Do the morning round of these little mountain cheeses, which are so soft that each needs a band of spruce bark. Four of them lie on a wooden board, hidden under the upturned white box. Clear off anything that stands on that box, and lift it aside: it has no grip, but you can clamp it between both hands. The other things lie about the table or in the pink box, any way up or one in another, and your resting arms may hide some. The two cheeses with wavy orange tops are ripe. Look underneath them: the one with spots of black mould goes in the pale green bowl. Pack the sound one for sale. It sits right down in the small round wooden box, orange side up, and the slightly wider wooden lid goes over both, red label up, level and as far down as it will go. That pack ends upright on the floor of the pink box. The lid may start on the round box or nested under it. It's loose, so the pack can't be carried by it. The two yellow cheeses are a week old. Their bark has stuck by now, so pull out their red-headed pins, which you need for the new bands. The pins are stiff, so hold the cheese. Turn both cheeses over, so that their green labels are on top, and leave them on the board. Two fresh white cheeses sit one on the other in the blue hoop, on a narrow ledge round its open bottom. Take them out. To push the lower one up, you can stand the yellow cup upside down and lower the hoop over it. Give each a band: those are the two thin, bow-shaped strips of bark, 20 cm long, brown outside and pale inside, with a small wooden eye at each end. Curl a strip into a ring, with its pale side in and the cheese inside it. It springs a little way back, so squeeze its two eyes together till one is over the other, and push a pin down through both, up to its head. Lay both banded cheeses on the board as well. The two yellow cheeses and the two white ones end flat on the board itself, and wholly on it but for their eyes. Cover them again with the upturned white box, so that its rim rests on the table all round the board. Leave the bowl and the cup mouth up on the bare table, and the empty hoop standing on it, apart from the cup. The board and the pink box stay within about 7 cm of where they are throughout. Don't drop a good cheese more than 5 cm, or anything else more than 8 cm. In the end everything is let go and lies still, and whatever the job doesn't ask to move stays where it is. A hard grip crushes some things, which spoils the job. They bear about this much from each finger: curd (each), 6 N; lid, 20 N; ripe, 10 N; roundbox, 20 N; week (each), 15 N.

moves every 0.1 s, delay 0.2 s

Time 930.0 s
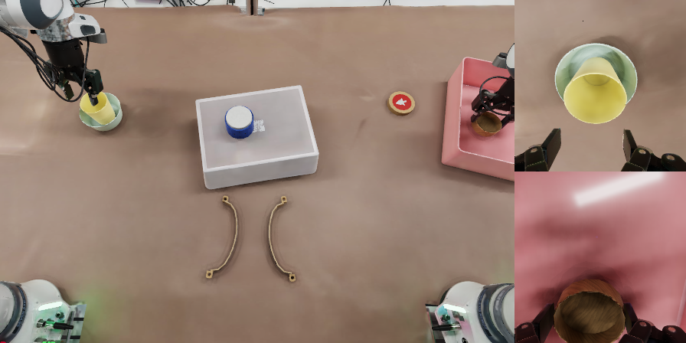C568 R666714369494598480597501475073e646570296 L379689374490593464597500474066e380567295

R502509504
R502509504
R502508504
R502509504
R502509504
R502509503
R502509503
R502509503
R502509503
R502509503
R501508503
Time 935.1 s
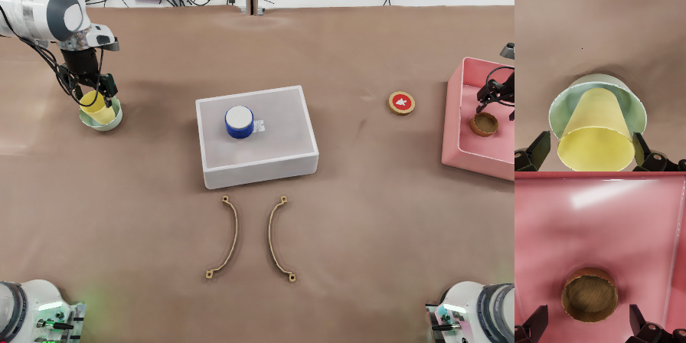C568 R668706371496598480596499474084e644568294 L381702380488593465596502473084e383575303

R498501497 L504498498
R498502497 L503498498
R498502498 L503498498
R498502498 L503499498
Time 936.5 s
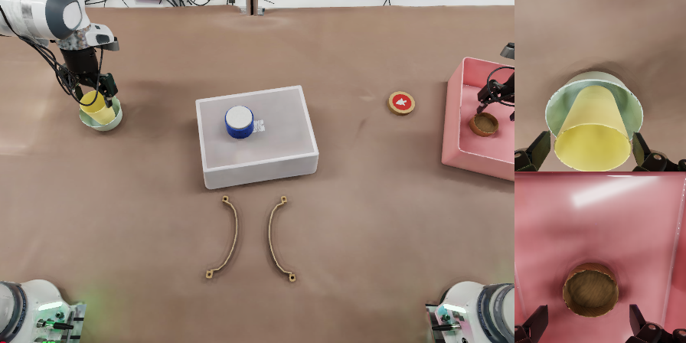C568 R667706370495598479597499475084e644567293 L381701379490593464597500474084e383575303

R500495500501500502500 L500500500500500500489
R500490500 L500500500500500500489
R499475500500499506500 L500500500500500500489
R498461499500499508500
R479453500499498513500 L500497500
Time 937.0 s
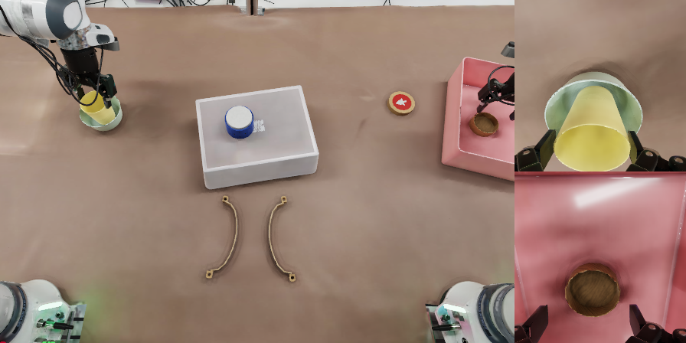C568 R666704371493598480597502475084e644566292 L381701379490593464597500474074e383576303

R461449504499498515500 L500494500
R439457507499497519500 L500492500
R426466508499496521500 L500491500
R421477508499496521500 L499487500500499500460
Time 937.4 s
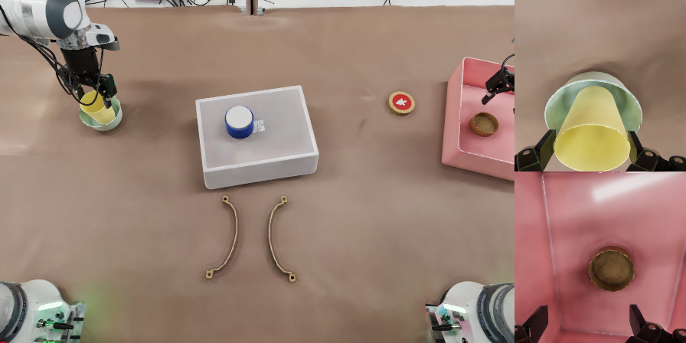C568 R659692370481596480596514476084e643562287 L382701379490593463596500474074e383576303

R421483508499496520500 L499483499501499500460
R422486508499497519500 L498472499501499500460
R422486509499497519500 L498461498
R422486509499497519500 L504452496502500498490
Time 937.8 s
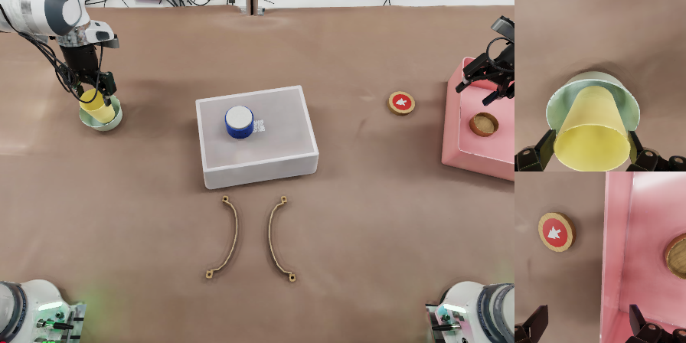C568 R633684371461589479591535480084e640560285 L382699380491592463597499474074e382575303

R421486509499497519500 L510448495504501495490
R421488509498497519500 L524455493508502488490
R420490510498497519500 L538464489512502481490
R418492511498497519500 L552474484515503473490
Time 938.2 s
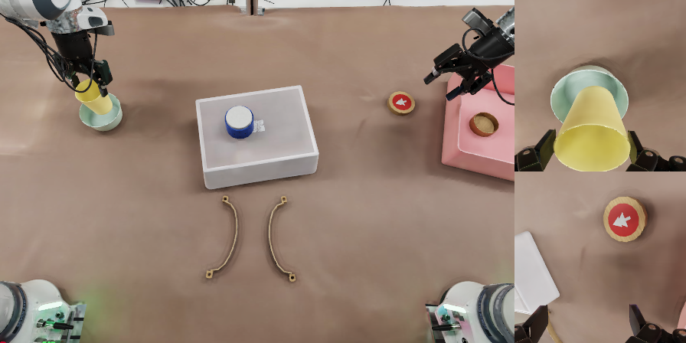C568 R607678372444580477583553483084e638560286 L384688381494593465596496474074e380571299

R417492513498497520500 L558481480518503469490
R417491515498496520500 L564483477520504466490
R417491517498496520500 L568483475520503466490
R417490518498497521500 L571483474521503466490
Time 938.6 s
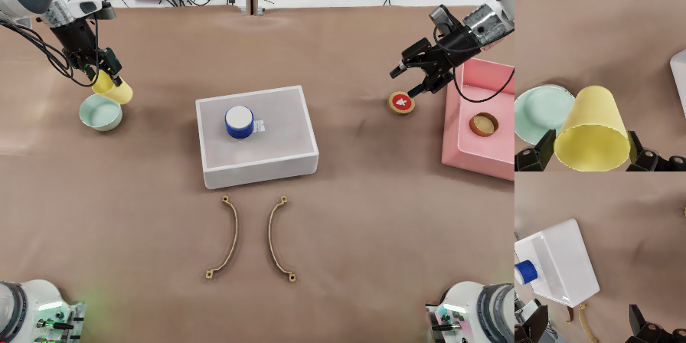C568 R582673372431568475572568485084e636562288 L401680382520595478591473468074e377563292

R416490518498497521500 L573483474520503467490
R416490518498497521500 L573484475520503468490
R415491519498497521500 L572485476520503469490
R414492521498498521500 L571486478520502470490
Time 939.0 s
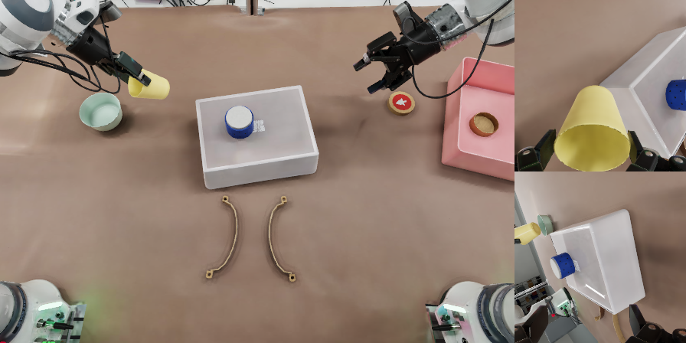C568 R556668373420553472558581487084e634566294 L427675378557582494573447457074e374558284

R414493522498498522500e485547544 L570487479520502470490
R416495521498498523500e484552545 L565489480519502472490
R419497520498498524500 L563492482517503473490
R428499517498498520500 L555496484514503476490
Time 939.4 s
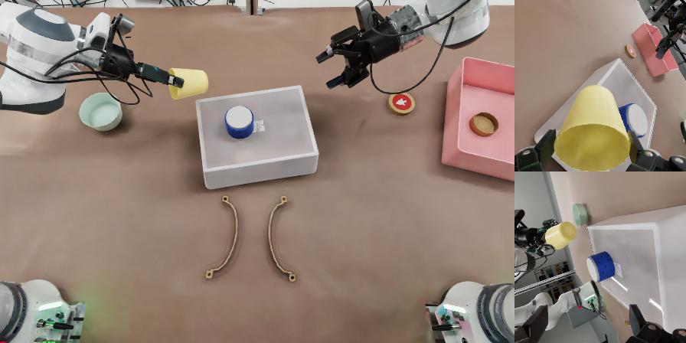C568 R531662374412535468541591489084e631574303 L452669374583555507548434442074e375557283

R436501517498499515500 L548499487512503478490
R449505515498501510500 L537501490509502483490
R457507512498502507500 L529502494507502487490
R469509511499502504500 L522502496505501491490
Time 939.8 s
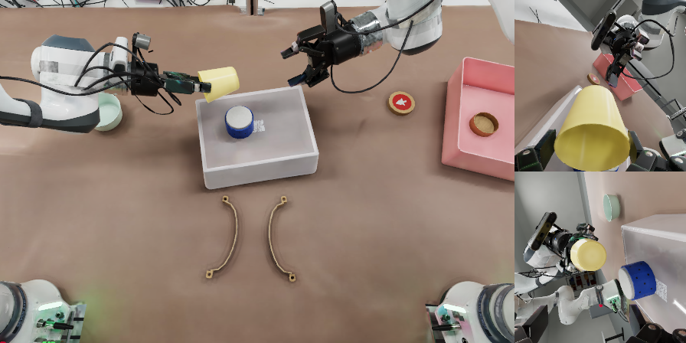C568 R510659374409519464524597490084e626584311 L471665370595528511527434430074e378560287

R478510510499502502500 L518502496504501493490
R487510512 L511503496502500496490
R492510513499502501500 L505505495
R494510513498502501500 L501506495
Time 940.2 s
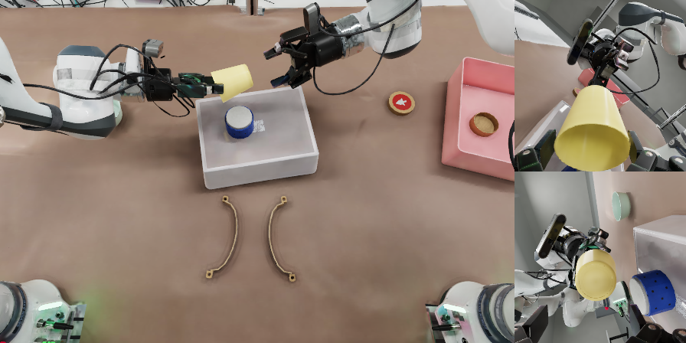C568 R501659373408515464520597490084e623588313 L479664369598516511518436425074e380564292

R495510513498502501500 L499506494
R495511513498502501500 L498506494
R495511512498502501500 L499506494
R495511512498502501500 L499506494
R495511512498502501500 L499506493
R495511512498502501500 L499506493
R495510512498502501500 L498506494
R495510511 L498506494
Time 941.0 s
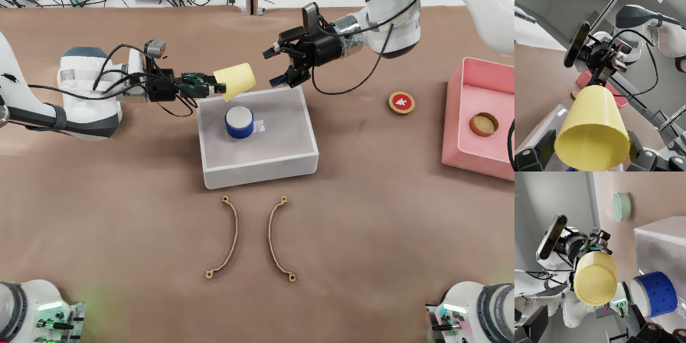C568 R501659373408515464520597490084e623588313 L480664370598514511517436425074e380565293

R496508508 L498507494
R496506505 L499506494
R497504504 L499506493
R497503503 L499506493
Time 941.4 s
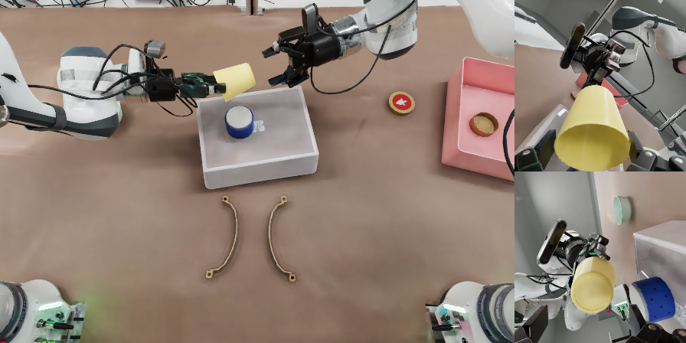C568 R500661375407514465519598488084e622591315 L480664370598514511517436425074e380565293

R497503502 L499506493
R498503502 L499506494
R498503502 L498506494
R498503502 L498506494
R498504502 L498506494
R498504502 L498505494
R498504502 L498505494
R498503502 L498505495
R499503502 L498505495
R499503502 L498505495
R499502502 L498505495
R499502501 L498505495
R499502501 L498505495
R499502501 L498504495
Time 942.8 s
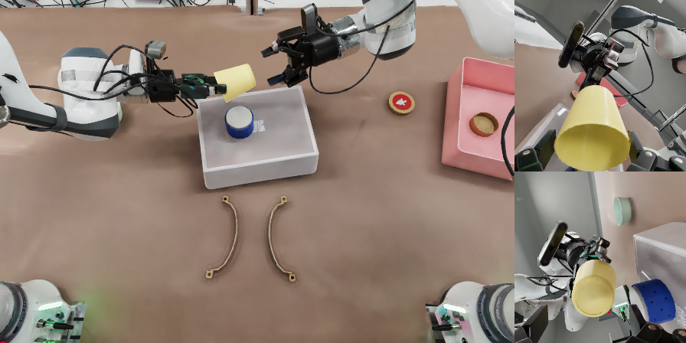C568 R500661376407513465518598488084e622591315 L480664369598514511517436425074e380565293

R499502501 L498502496
R499502501 L498500498
R500502501 L499499499
R500502501 L499498500
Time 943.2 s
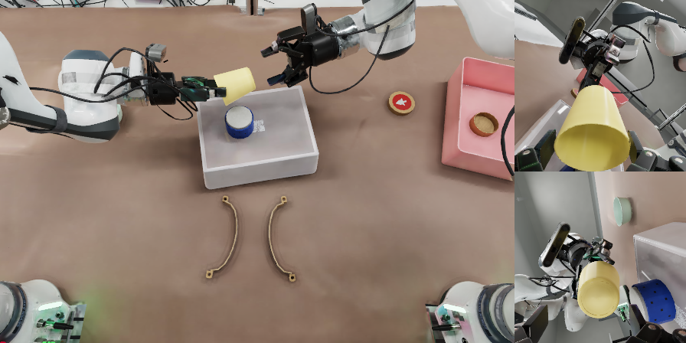C568 R499661376407513465518598489084e622591315 L480666368598515511518436425074e380565293

L499498500
L499498499
L499498499
L499498499
L499498499
L499498500
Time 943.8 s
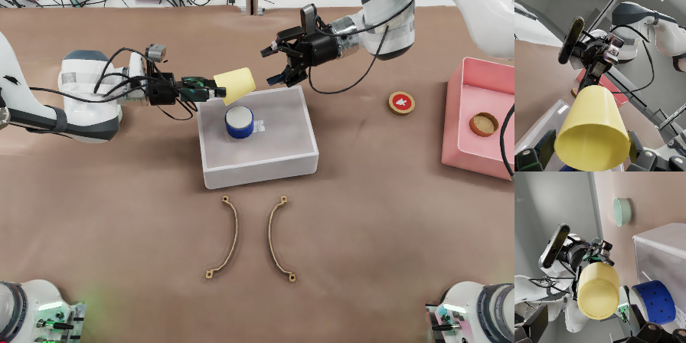C568 R499661376407513466518598488084e622592315 L480666368598515511518436425074e380565293

L499498500
L499498499
L499498499
R497504498 L499498499
R492507496 L499498499
R486509494 L499498499
R483510493 L499498499
R484508494 L499497499
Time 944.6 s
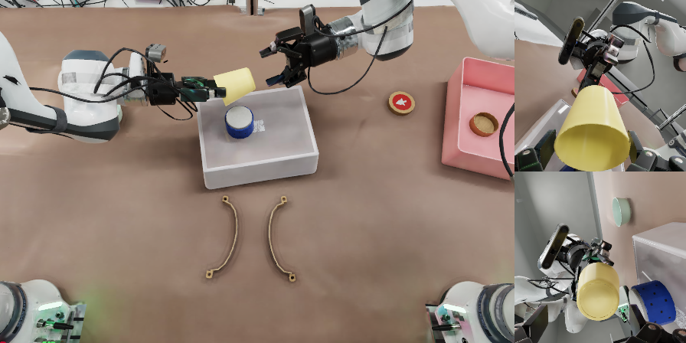C568 R498662376407514466519597487084e621592315 L479666368598515511518436425074e380565293

R486505495 L499497499
R489503497 L499497499
R491501498 L500498499
R491500499 L500498499
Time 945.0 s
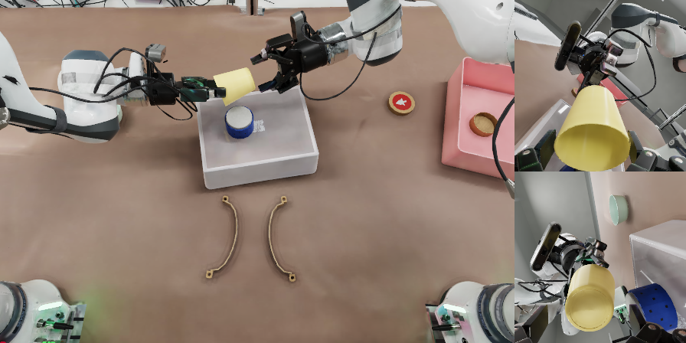C568 R493665374408515465520597487084e619594316 L479666368598515511518436425074e380565293

R494499499
R493499499
R492499498
R493498499
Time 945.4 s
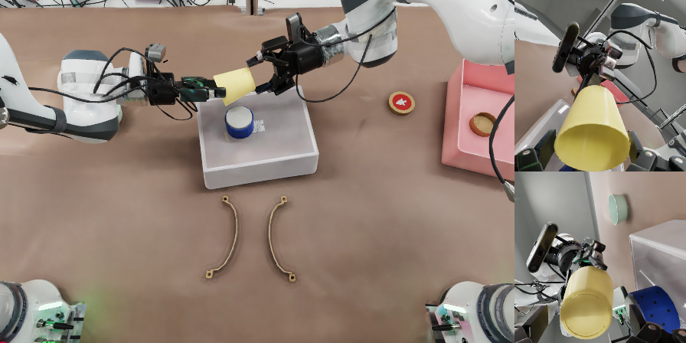C568 R491666373408515465521597488084e617594316 L479666368598515511518436425074e380565293

R494498499
R496497500
R498497501
R498496502
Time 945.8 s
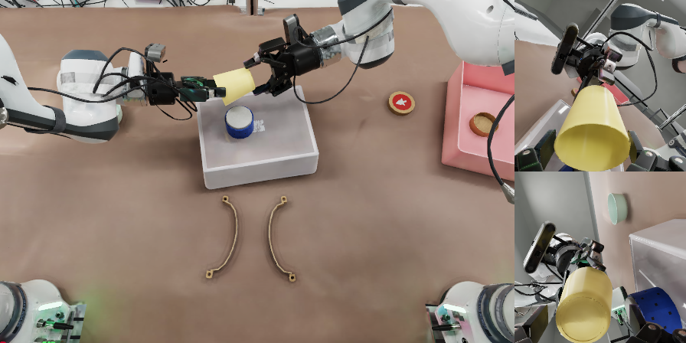C568 R490666372408515464521597488084e617595316 L479665368598515511518436425074e380565293

R498496502
R499497501
R499497501
R499497500
R499497500
R499497500
R499497500
R499497500
R499497500
R500497501
R501498501
R501499501
hold
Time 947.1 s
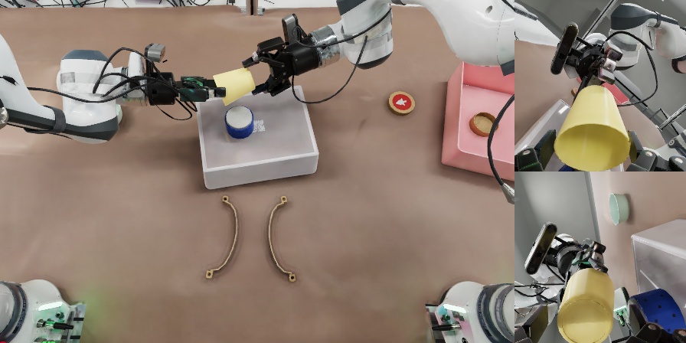C568 R489666372408515465520597488084e616595316 L479665368598515511518436425074e380564293

R502499501501501501460
R502499501501501501460
R502499500501501501460
R502499499501500501460
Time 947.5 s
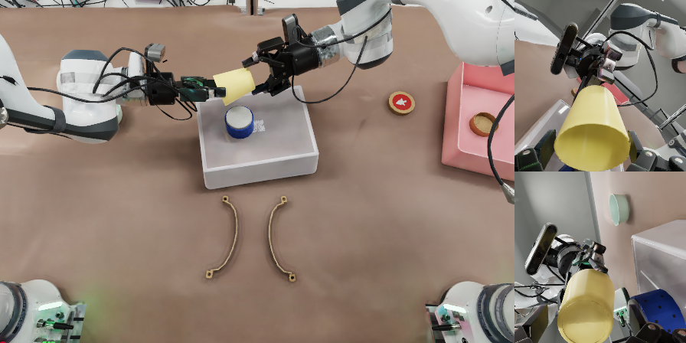C568 R489666373407515465520597487076e616595316 L479665368598515511518436425074e380564293

R502500498501500501460 L501498501
R502500498501500501460 L501498501
R502500498501500501460 L501498501
R502500498 L501498501
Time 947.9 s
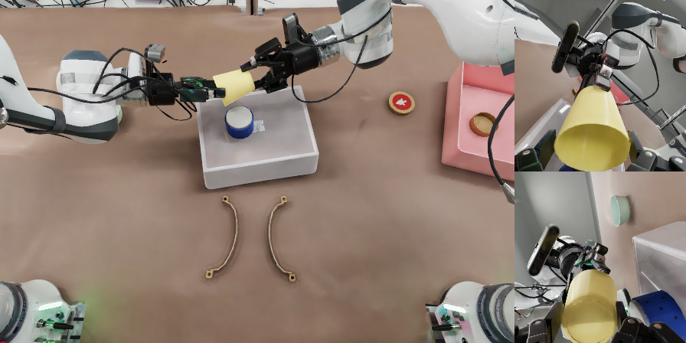C568 R488665373407514466520597487058e617595316 L479666368598516511519436425074e380564293

R502500498 L501498501
R502500498 L501498501
R502500498 L501498501
R502500498 L501498500
R502500498
R502500498
R502501498
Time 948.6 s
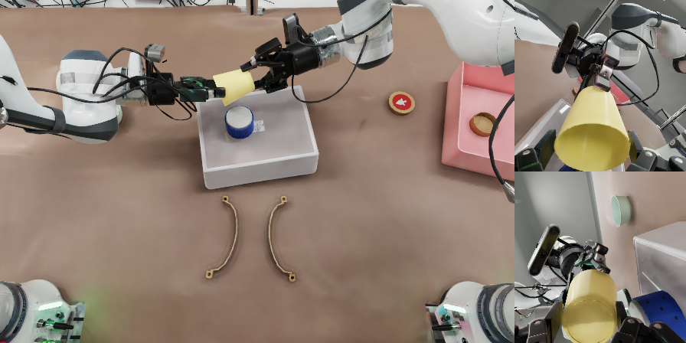C568 R489665373407514466519597487058e617595316 L479666368598516511519436425074e380564292

R502501498
R501501499
hold
hold
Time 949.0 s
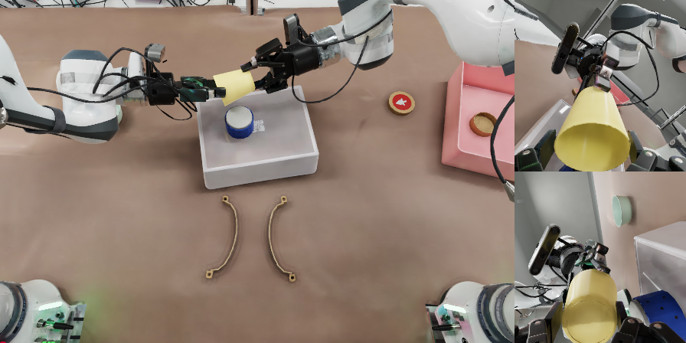C568 R489665373407513466518598487058e617595316 L479666368598516511519436425074e380564292

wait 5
L500500501500501500514
L500500500500501500510
L500500500500501500510
L500500501500501500509
L498504502
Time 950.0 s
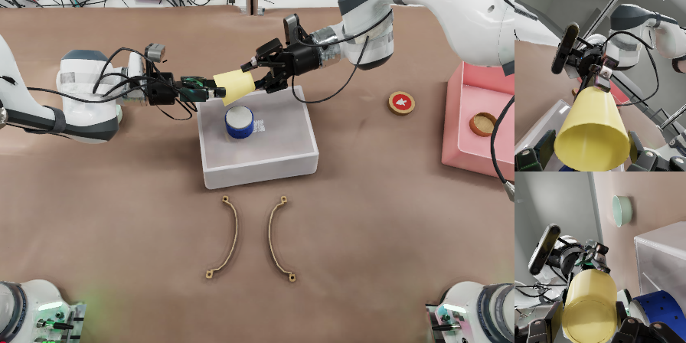C568 R489665373407513466518598489058e617595316 L479665368598515511518436425080e380564292

R501500500497500498490 L497506502
R501500500497500498490 L497506502
R501500500497500498490 L497506502
R501500500497500498490 L497506502
R501500500497500498490 L498506501
L498506501
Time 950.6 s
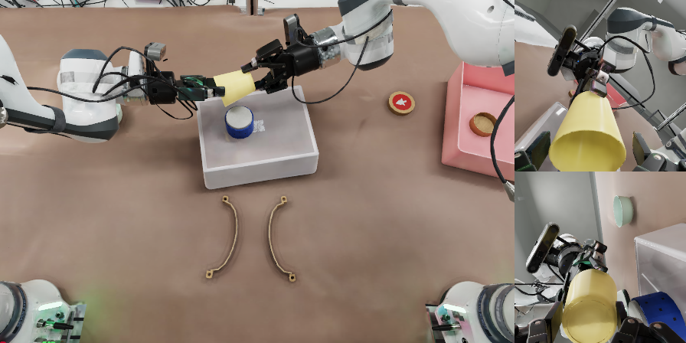C568 R489665373407513466518598490058e617595316 L480664368598514511517436425084e380564292

R505498501 L495506498
R510497503 L491507496
R519488497504497498490 L483508493500501505500
R527479491507494496490 L477509489500501509500
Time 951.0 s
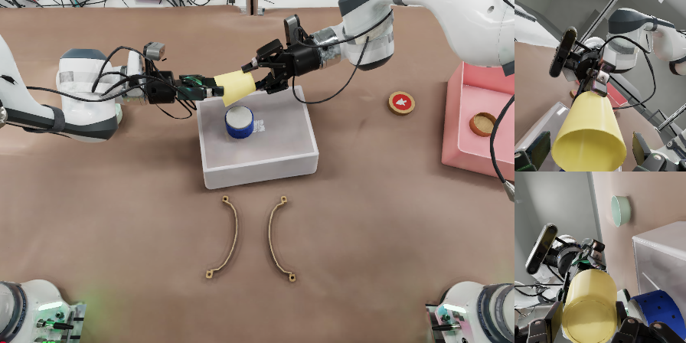C568 R489666373407513466519597487058e617595316 L479664368598514511517436425084e380564292

R526477464514488492490 L477508485500503518500
R521479440520483488490 L480505481500504527500
R511486417523482486490 L489499479501505534500
R503492404524482486490 L497495477502505538500
